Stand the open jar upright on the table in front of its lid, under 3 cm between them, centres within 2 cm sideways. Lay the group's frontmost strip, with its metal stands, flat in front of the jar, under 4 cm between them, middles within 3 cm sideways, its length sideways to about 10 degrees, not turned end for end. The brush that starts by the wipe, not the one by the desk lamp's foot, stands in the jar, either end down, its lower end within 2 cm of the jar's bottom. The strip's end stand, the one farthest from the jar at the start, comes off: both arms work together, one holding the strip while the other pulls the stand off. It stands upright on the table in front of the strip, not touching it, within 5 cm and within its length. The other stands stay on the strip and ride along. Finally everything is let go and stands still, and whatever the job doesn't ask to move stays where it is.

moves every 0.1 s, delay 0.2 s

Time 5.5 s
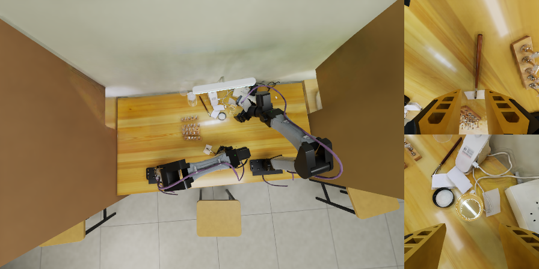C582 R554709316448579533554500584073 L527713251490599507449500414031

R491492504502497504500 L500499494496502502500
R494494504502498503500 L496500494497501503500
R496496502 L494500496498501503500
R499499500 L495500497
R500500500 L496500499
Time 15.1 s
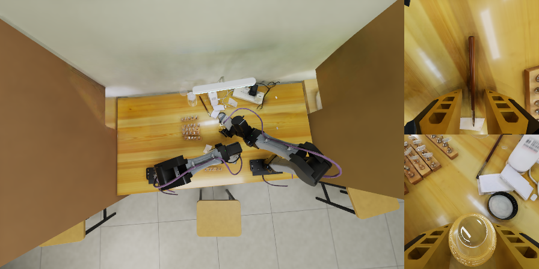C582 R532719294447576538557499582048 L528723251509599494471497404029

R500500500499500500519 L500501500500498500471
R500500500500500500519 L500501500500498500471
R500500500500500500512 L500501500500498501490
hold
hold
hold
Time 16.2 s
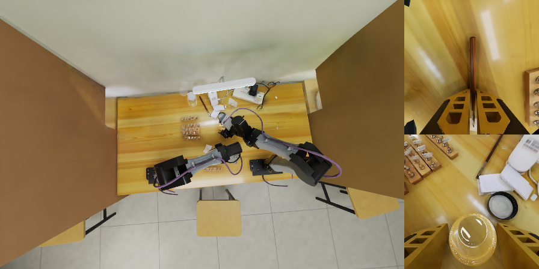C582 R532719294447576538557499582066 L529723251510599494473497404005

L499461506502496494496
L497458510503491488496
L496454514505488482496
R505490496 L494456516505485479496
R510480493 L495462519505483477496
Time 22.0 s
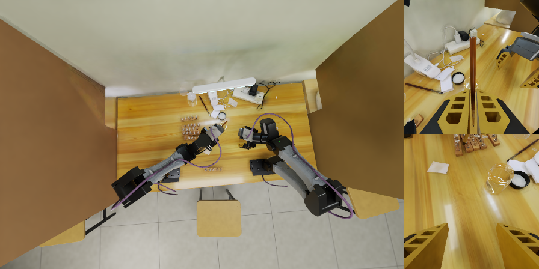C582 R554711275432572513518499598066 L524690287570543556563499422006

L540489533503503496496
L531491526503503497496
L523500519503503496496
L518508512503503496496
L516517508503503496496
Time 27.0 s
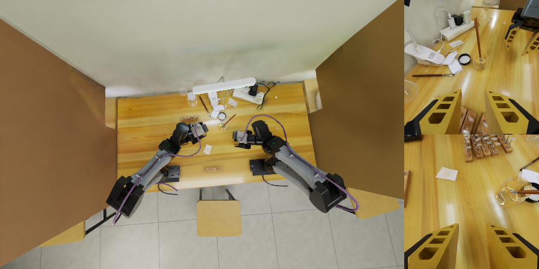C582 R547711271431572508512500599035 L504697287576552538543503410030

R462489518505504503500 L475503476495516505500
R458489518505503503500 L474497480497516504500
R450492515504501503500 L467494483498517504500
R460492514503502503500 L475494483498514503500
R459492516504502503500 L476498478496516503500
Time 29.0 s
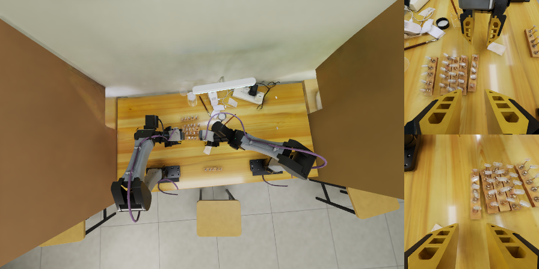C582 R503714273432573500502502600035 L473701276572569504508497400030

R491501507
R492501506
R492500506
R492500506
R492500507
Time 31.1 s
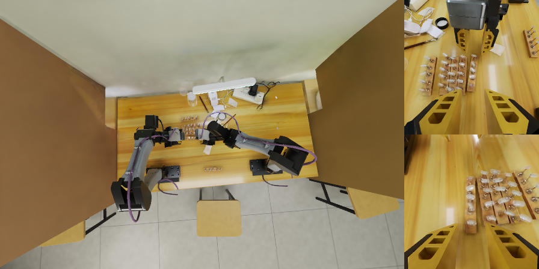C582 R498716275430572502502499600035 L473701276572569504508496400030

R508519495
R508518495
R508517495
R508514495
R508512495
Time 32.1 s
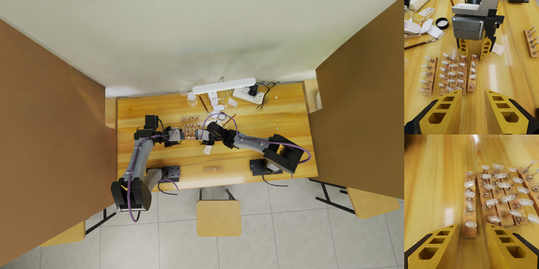C582 R497720275430571503502498600035 L473701276572569504508497400030

R505505497
R502502499
hold
hold
R500501499500500500478
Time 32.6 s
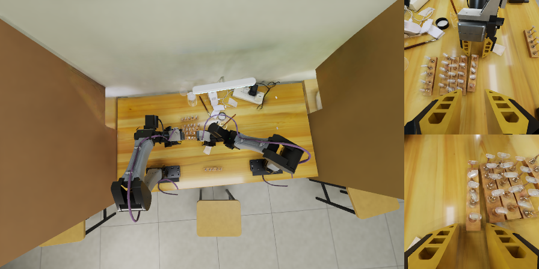C582 R500723274431573502502499600035 L473701276572569504508497400030

R500500500500500500478
R500500500500500500488
R500500500500500500493
R500500500500500500493
R500500500500500500493
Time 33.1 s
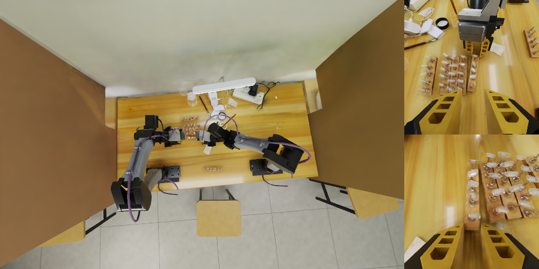C582 R500723274431573502502500600020 L473701276572569504508497400030

R505490497
R510479494500499500490
R525478494500498500490
R537478494500497500490
R541482496500496501490
R544487499500495500490
R545490498500493501490
R546490496500492501490
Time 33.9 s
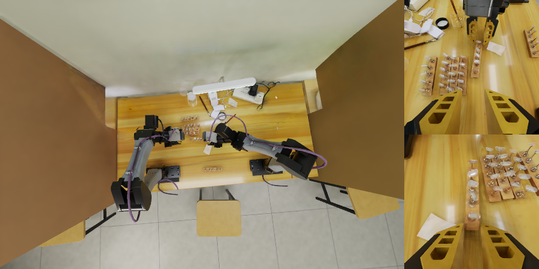C582 R509719272432573502503499600020 L473701276572569504508497400030

R531490494500492502490
R531491493500492502490
R534493494499491502490
R545494495499492501490
R532493494499492502490
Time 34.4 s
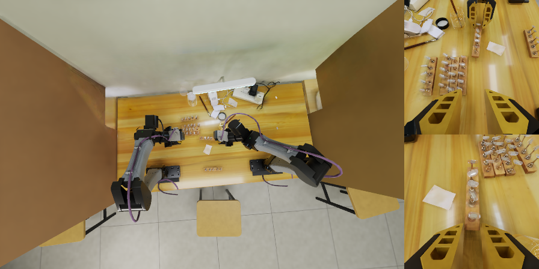C582 R525718274432573501500499600020 L473701276572569504508497400030

R531495491499490502490 L510502501
R534497492498490502490 L521504502
R531498493498491502490 L521504502
R525499496498492502490 L527507502
R517501497498491503490 L532510502
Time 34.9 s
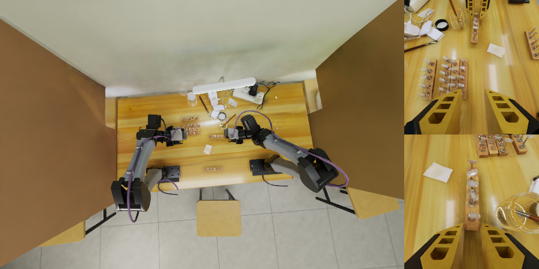C582 R538718277432574500498498600020 L475701276572569504508497400030

R514503499497492503490 L535511501500498500500
R510506500497494503490 L537510504
R504503499498494504490 L537510508501496499500
R501502500499495503490 L538512508500496499500
R501501499499496502490 L539514508500496500500
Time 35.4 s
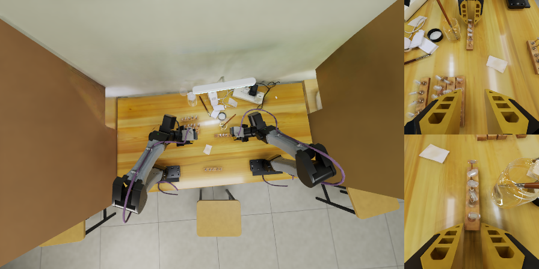C582 R547722280433574498495499600020 L489703276572569501505497400030

R501501499 L539513509501496500500
R502501498 L537510510502496499500
R503501498 L526505512503496499500
R503500498 L524500514504496498500
R503500498 L523496514505497497500
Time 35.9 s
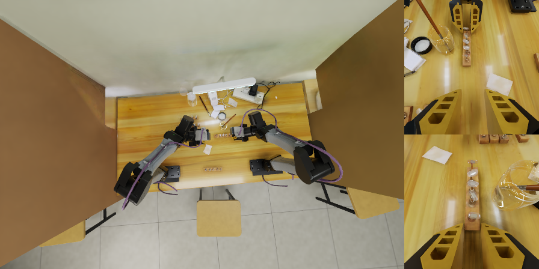C582 R546723280430571495492499600020 L505709276571571498504493400030

R503501498 L524496513505498497500
R503500499 L521497511505498498500
R503500499 L518497510504498498500
R503500499 L516497510504499498500
R502500499 L514497509504499498500
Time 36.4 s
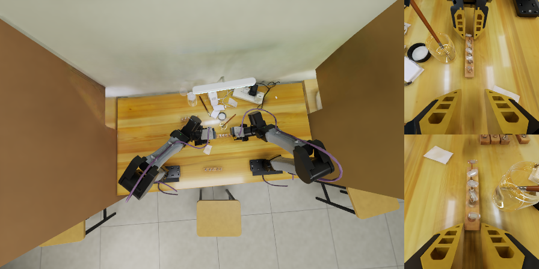C582 R546723280430571495491498600020 L513710277571571499506493400030

L514497509505499498500
L514497507505499498500
L513496508504500497500
L510496508504500497500
L508495508504499497500
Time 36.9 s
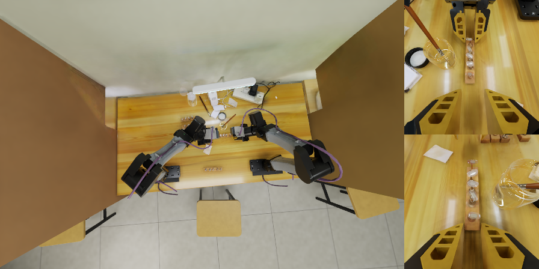C582 R547723280430572494491499600020 L516711278570571500506493400030

L506495507504500498500
L506495506504500498500
L506496506504500498500
L505497505504500498500
L504497504503500498500
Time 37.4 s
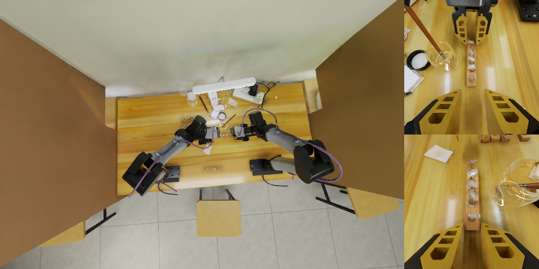C582 R547723280431572494491499600020 L517711279571571500506494400030

L503498503
L502499502
hold
hold
hold
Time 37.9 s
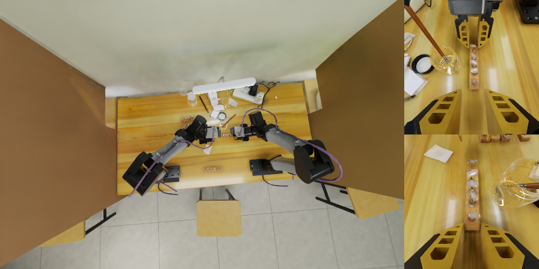C582 R547723280431572494491499600020 L519710280572569502506497400030

hold
L503506499
L507510498
L509513498
L506510499
L504508501
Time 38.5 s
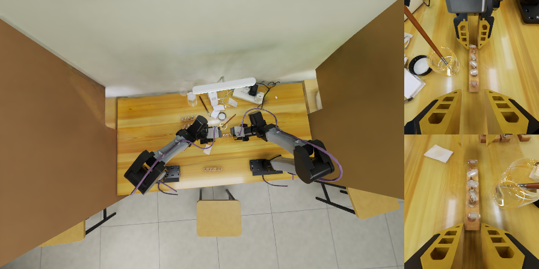C582 R547723280431572494491499600020 L520712280572569502506496400030

L503507501
L504508500
L504509499
L504509499
L504508500
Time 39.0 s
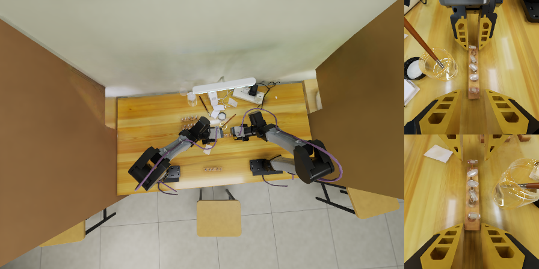C582 R547723280431572494491499600020 L523715280572569502506497400030

L502505500
L500503500
hold
hold
L499502499
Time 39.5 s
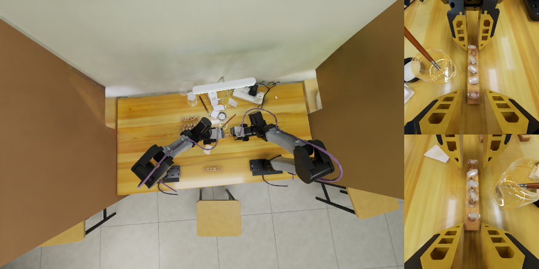C582 R547723280431572494491499600020 L524717280572569502506497400030

L498502499
L498502499
L498503499
L498502499
L498502499
L498502499
L498502499
L498502499
L498502499
L498502499
L499502499
L499502499
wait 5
L500500500501500500495
L500500500501500500495
L500500500501500500494
L501499501501500500494
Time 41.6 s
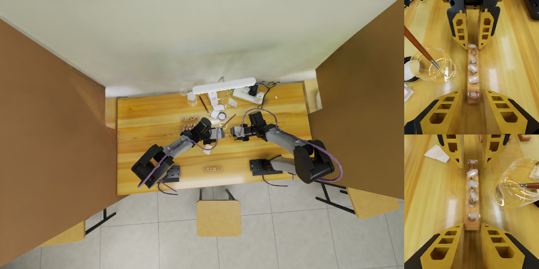C582 R547723280431572494491500600020 L524717280572569502506496400027

L501498501501500500494
L501498500500500500494
L501498500500500500494
L501498500500500500494
L501498500500500500494
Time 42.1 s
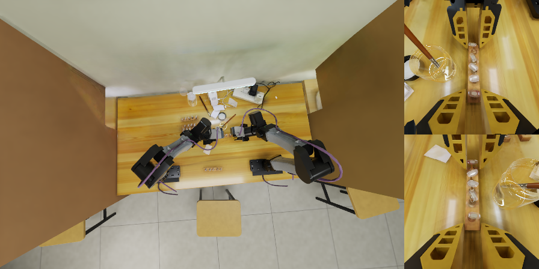C582 R547723280431572494491500600020 L524717280572570503507497400017

L501498500500500500495
L501498500500500500495
L501498500500500500495
L499490499500500500507
L496483498
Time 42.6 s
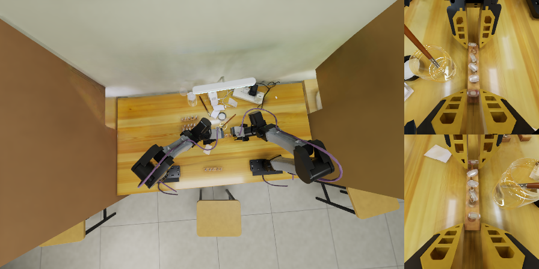C582 R547723280431572494491500600020 L524717280572570503507497400014

L497482489
L499482481
L502487475
L499498473
L498505479
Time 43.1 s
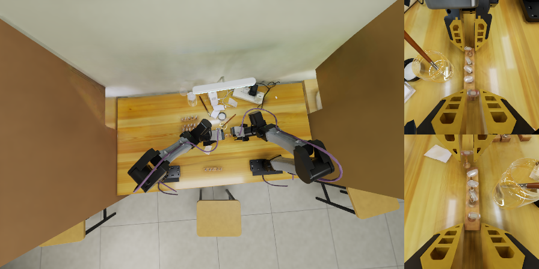C582 R547723280431572494491500600020 L524714278571570503506498400014

L501505491500497498500
L504501500502497496500
L505501504503497496500
L505504503502498497500
L504505502
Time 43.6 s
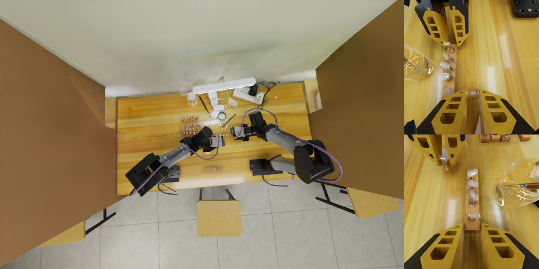C582 R547723280431572494491500600020 L524716269571571501505496400014

L501509502
L500510502
L500511502
L500508502
L500505501
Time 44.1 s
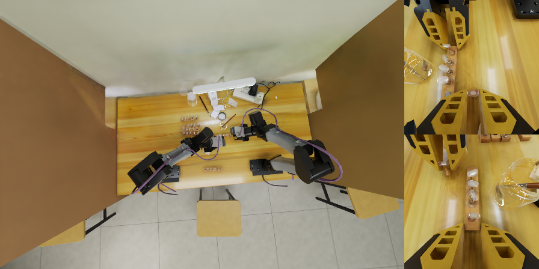C582 R547723280431572494491500600020 L525718269572570502506496400014

L499503501
L499504500
L498504499
L498504499
L498504499
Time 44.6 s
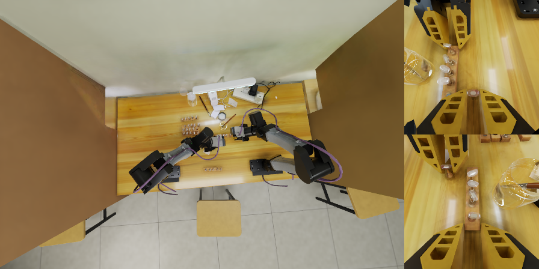C582 R547723280431572494491500600020 L526718270572569503506497400014

L499502500
hold
hold
hold
R500500500500500500517 L500500500500500500517
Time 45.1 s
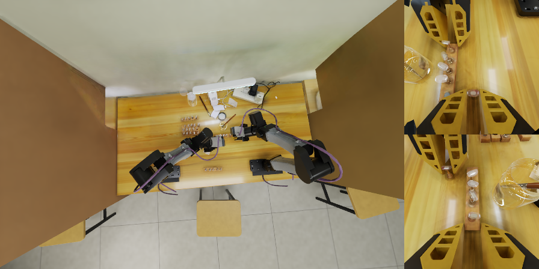C582 R547723280431572494491500600020 L525719269572569503507497400014

R500500500500500500517 L500501500500500500517
R499500500500500500512 L500500500500500500510
hold
hold
hold
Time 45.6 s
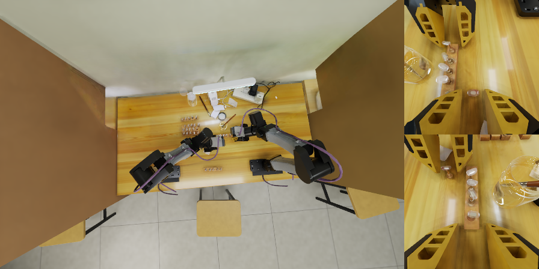C582 R547723280431572494491499600035 L525719269572569503507497400030

R507492500 L493491500
R516486501 L486482499
R521474500 L477471496
R520465500501498502500 L471462494
R516452498501496503500 L463457489
R516445494500495503500 L457459482497504502500
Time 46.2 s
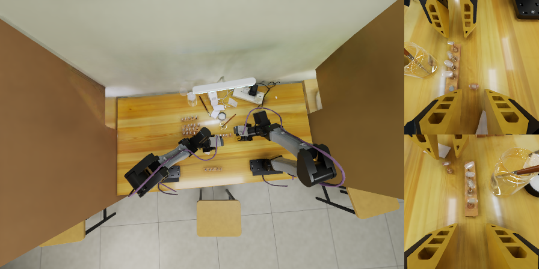C582 R552721280432574496495501600035 L523716269572569504508497400030

R516440491498495503500 L453460477495505503500
R517438487497495503500 L452460474494506503500
R510457485495495503500 L468472477494507503500
R504476483495495503500 L484481481495507501500
R499490483495495503500 L495491484496507500500
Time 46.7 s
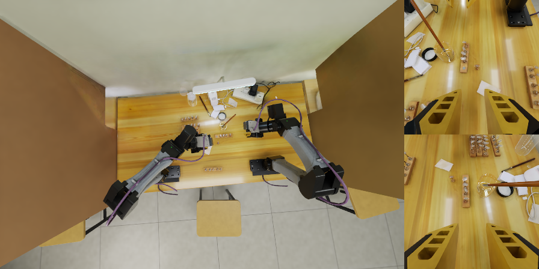C582 R560699284432574501496495600035 L506698269572568510513500401030

R498492490497496503500 L498492487497506499500
R497492494499497504500 L501489490498506498500
R497491497500497504500 L502488491499505497500
R497492499500498503500 L503487494500504497500
R498493501 L503489497501503497500
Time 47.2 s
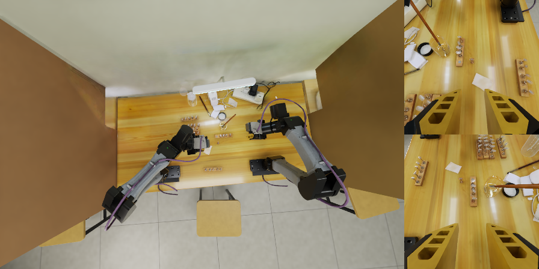C582 R561697280432573494492501600035 L503697266570571504509496400030

R499496502 L502493499
L501497500
hold
hold
hold
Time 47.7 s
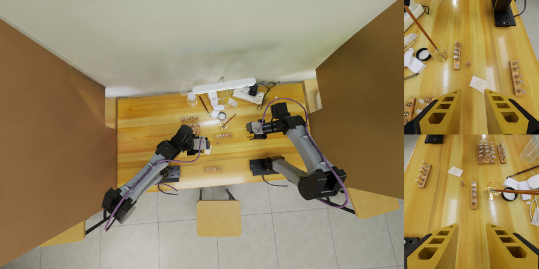C582 R560695279431572494491500600035 L504694264572569501505496400030

hold
hold
hold
hold
hold
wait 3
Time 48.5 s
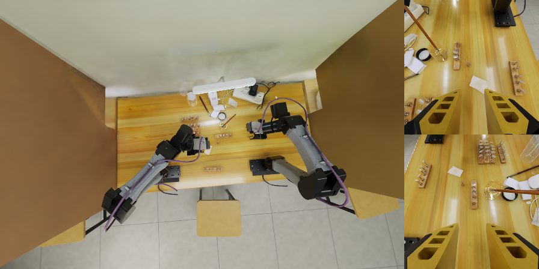C582 R560695280431572493491500600035 L504694264572569501505496400030

hold
hold
hold
hold
hold
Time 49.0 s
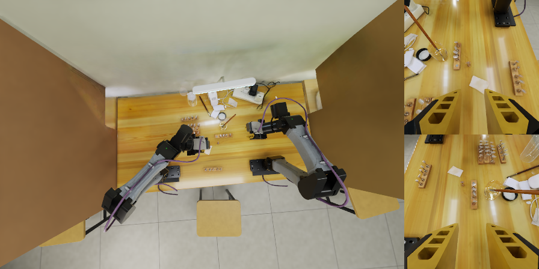C582 R560695280431572493491500600036 L504694264572569501505496400030

hold
hold
hold
hold
hold
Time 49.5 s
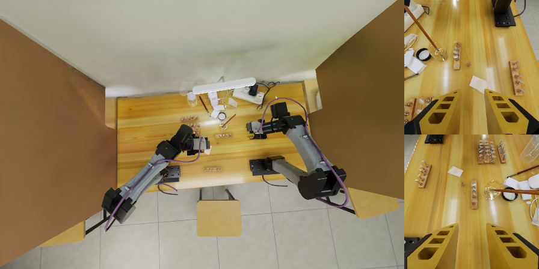C582 R560695280431572493491500600036 L504694265572569501505496400030

done
